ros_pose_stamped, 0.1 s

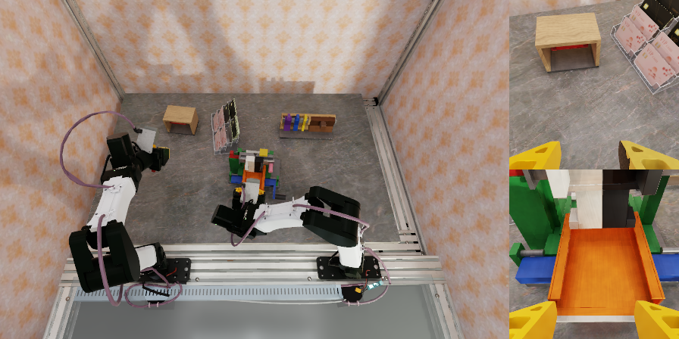R 246 12 77, 89 -9 -45, -11 -99 -2, 51. L 360 318 172, 79 -23 -57, -27 -96 1, 38. Camera -164 10 953, 49 -1 -87, -1 -100 1
right_pose: {position: {x: 0.2456, y: 0.0121, z: 0.0768}, orientation: {x: 0.849, y: -0.053, z: 0.526, w: 0.020}}
right_gripper: {position: 0.0514}
left_pose: {position: {x: 0.3603, y: 0.3179, z: 0.1716}, orientation: {x: 0.879, y: -0.119, z: 0.457, w: 0.069}}
left_gripper: {position: 0.0375}

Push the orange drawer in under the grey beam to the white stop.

right_pose: {position: {x: 0.2656, y: 0.0090, z: 0.0746}, orientation: {x: 0.848, y: -0.054, z: 0.528, w: 0.014}}
right_gripper: {position: 0.0504}
left_pose: {position: {x: 0.3603, y: 0.3179, z: 0.1715}, orientation: {x: 0.879, y: -0.120, z: 0.457, w: 0.069}}
left_gripper: {position: 0.0378}
